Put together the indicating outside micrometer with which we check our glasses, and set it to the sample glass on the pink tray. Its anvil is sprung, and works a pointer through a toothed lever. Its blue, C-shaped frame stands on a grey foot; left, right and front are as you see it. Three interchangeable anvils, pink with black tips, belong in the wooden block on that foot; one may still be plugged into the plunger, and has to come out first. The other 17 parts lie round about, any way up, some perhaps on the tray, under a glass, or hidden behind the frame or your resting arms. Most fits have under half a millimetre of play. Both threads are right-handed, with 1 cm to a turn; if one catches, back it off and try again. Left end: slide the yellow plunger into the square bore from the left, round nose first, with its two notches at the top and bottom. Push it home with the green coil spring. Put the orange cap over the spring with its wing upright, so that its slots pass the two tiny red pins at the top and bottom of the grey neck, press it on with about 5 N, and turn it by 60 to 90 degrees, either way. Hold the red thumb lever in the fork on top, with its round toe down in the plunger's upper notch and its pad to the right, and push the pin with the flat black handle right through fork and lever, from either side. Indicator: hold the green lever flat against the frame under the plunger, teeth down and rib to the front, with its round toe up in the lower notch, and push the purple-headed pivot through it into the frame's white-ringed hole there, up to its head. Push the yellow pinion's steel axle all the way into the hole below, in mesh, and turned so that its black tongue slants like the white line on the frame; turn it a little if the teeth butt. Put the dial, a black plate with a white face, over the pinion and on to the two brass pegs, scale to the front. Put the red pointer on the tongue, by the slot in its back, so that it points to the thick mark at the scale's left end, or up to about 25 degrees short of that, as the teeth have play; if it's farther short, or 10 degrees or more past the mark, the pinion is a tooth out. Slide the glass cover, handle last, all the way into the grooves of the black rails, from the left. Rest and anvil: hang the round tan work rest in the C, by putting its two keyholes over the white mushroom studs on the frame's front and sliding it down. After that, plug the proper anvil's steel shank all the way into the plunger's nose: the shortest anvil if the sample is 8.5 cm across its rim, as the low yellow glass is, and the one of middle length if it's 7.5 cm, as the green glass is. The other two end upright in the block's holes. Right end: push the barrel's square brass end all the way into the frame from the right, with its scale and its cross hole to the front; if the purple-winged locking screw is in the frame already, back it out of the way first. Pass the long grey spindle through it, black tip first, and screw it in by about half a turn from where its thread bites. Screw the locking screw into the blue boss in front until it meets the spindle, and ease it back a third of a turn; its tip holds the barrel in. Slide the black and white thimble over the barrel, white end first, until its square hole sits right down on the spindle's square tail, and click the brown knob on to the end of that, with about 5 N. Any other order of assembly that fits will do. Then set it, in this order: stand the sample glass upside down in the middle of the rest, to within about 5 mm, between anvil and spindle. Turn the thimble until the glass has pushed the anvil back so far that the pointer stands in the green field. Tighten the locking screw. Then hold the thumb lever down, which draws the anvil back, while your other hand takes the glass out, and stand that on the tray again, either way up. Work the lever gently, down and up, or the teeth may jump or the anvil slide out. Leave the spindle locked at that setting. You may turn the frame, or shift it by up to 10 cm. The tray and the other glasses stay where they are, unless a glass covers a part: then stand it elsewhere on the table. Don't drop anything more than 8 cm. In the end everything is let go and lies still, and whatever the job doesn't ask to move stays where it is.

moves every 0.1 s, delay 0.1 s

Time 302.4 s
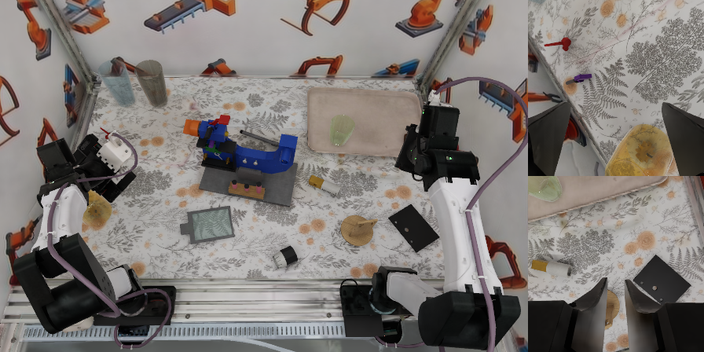C560 R594684365519573565595502470017 L407709372518565574572542445094

R512499465501476498500 L490487483492487490500
R505497472501478498500 L493487487494489492500
R490500483500479499500 L492487484492486490500
R479505491498481501500 L490488480490483489500
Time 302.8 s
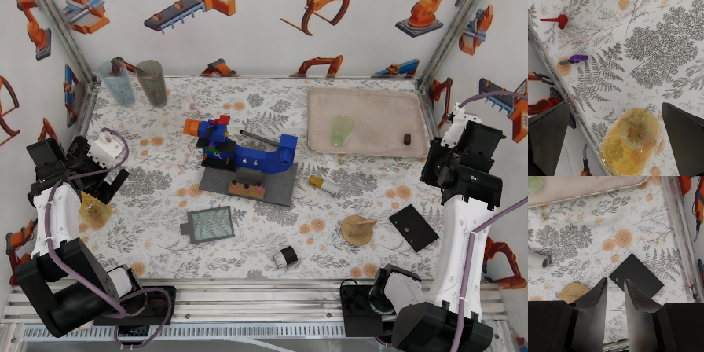C560 R604682358518570569597499475017 L404707368515568571579536450094

R477506493497484502500 L485489476489479487500
R479504492497488502500 L485490475488478487500
R480504492497490502500 L487496475488477486500
R481504492497491503500 L488499476487477486500
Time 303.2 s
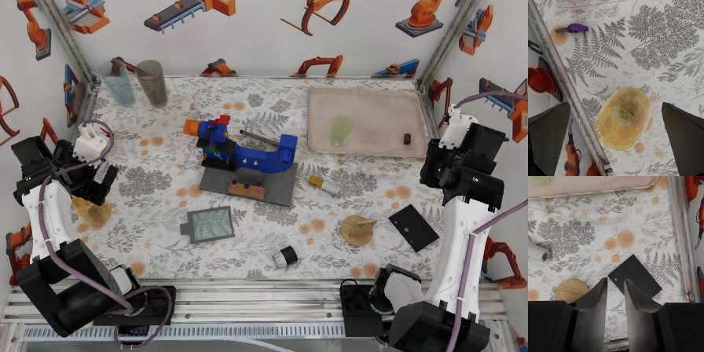C560 R603682358514570570598498483017 L398704363508574567590524463094

R481503492498491503500 L489503477487477485500
R484503493498492502500 L490505479488479486500
R488502496499494502500 L493506482489482487500
R492502498499496501500 L497503488492487490500
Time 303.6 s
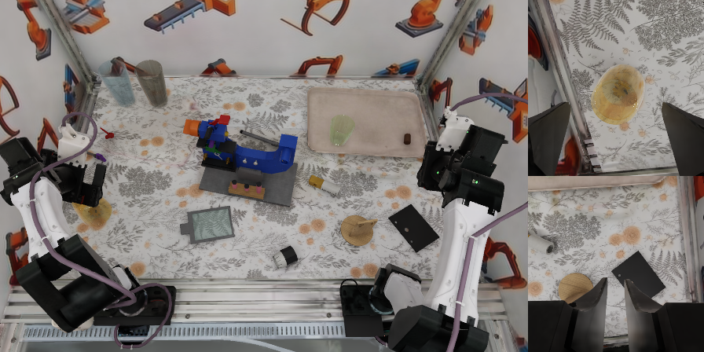C560 R601682356509571570599499488017 L394705356502580560597513480094

R496503500 L497501491494489491500
R498502500 L497500492495490492500
L495500492495489492500
L495500492494489492500
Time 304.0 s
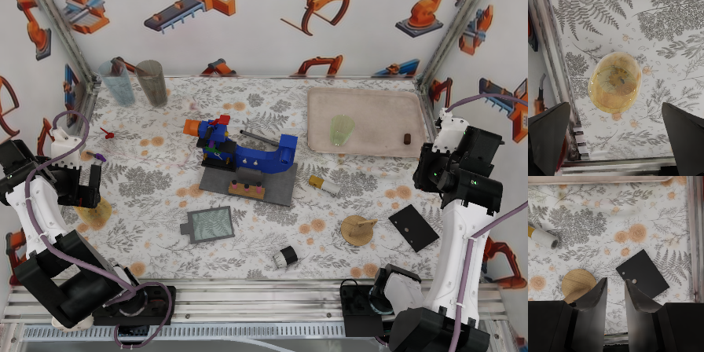C560 R599683355506572569600500491017 L393706353501584555599506490094

R501499501 L495500492494489492500
R501499501 L496500492495490493500
L498499494496492494500
R501499501 L500499497497494495500
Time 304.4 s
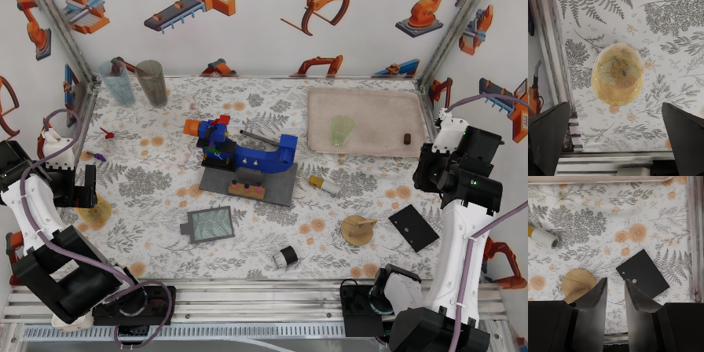C560 R599683356506572569600500491017 L391706351499585552600503496094

L501498499498496495500
R501499501 L500498500499497495500
R501499501 L501498500499497496500
R501499501 L500498500499497496500
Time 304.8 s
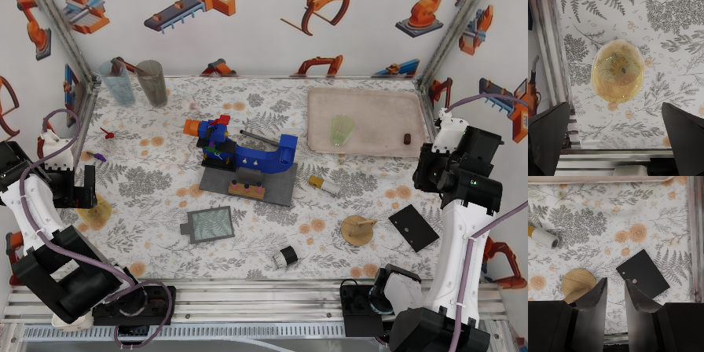C560 R599683356506572569600500491017 L391706350499586551600502498094

R502499501 L501498501499498496500
R502499501 L501499500499499497500
R502499501 L502500500
R502499501 L503500500
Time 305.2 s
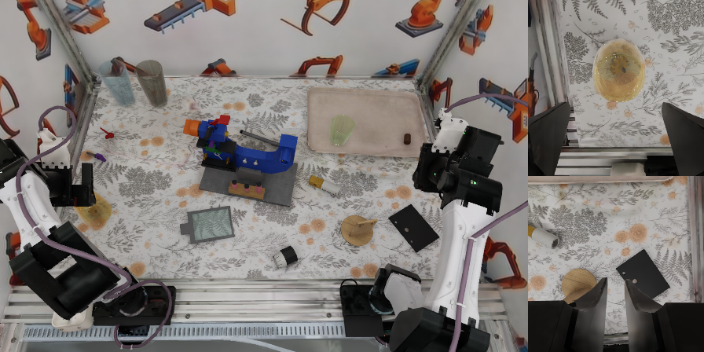C560 R599683356506572569600500491017 L390706351500587550600500501094

R502499501 L502500501
R502499501
R501499501
L496503508504500502495
L492506514506499505495
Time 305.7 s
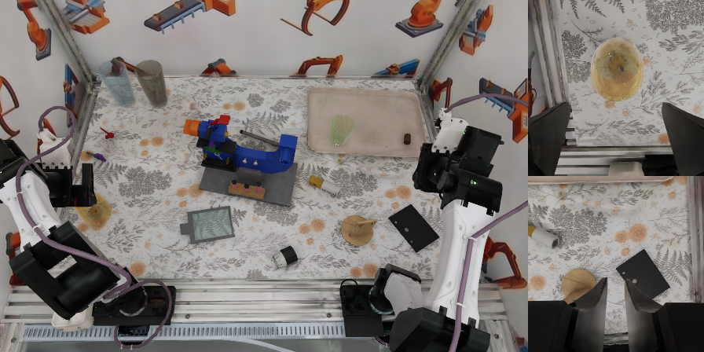C560 R599683356506572569600500491017 L391706350500587549600499501094

L492516517507498505500
L494525518507499505500
L496523514505499504500
L498519511503501503500
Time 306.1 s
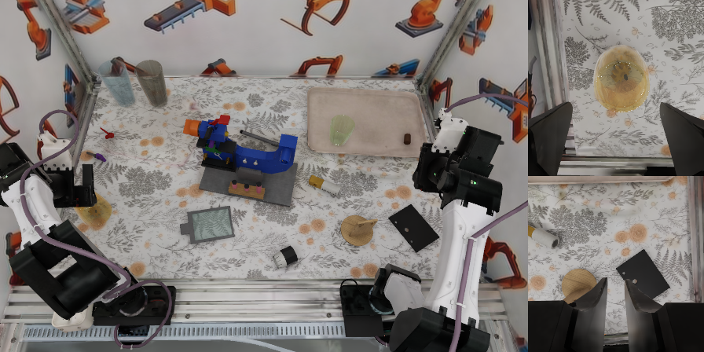C560 R599683356506572569600500491017 L390710352498585552600500503090

L499515509502501503500
L502516505501502502500
L504516503500502501500
L502515504499501501500
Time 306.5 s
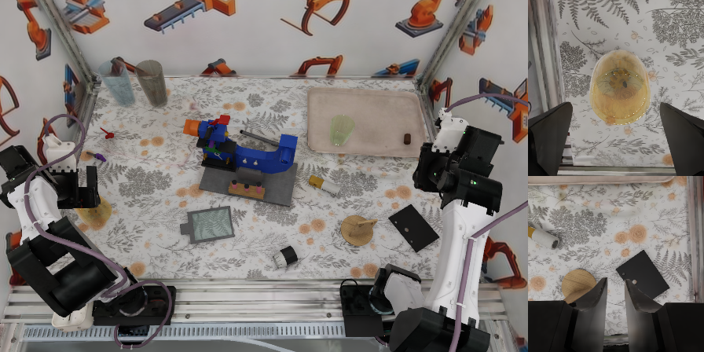C560 R599683356506572569600500491017 L390714353499585553600500503090

L501515506
L501515506499501501500
L500516505499501501500
L500515504498501500500
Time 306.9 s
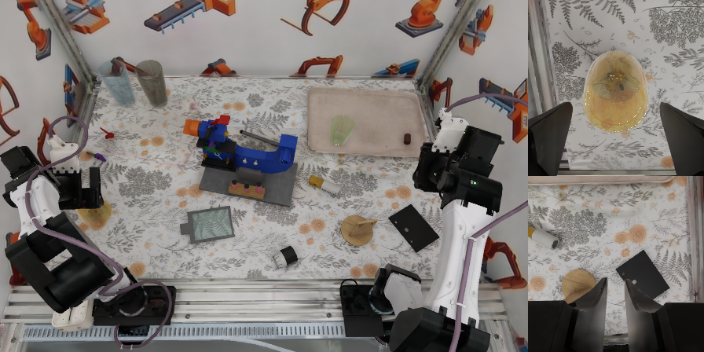C560 R599683356506572569600500491017 L391716354500586551600498502090

L499512504
L500509503
L499506504501501503500
L499504504502501503500
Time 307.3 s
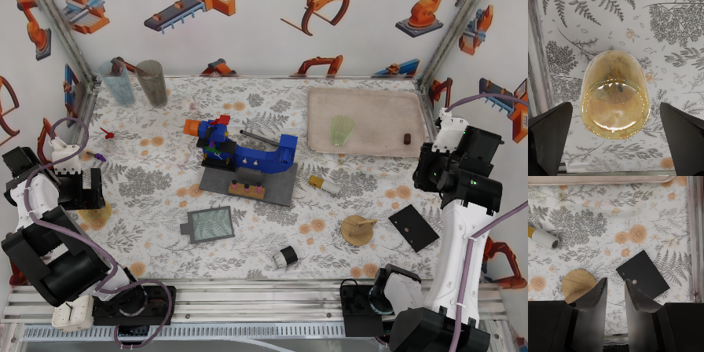C560 R599683356506572569600500491017 L391719354502587549600496502090

L499504504501501503500
L499505503501501503500
L500505502
L499504500
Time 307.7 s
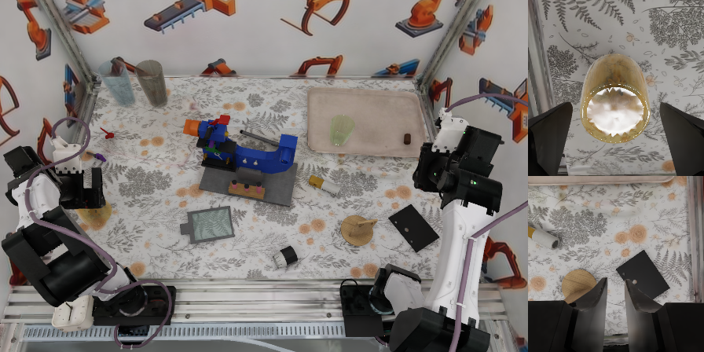C560 R599683356506572569600500491017 L391719355502586550600497501090

L498501500
L497500500
hold
hold
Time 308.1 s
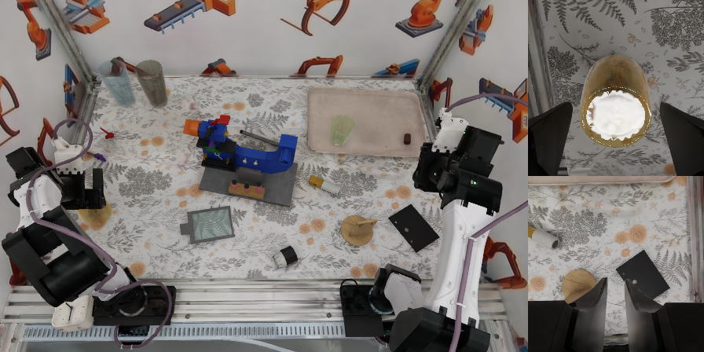C560 R599683356506572569600500491017 L391720355501586551600498501090

hold
L501500499500500500460
L501500499500500500460
L501500499500501500460
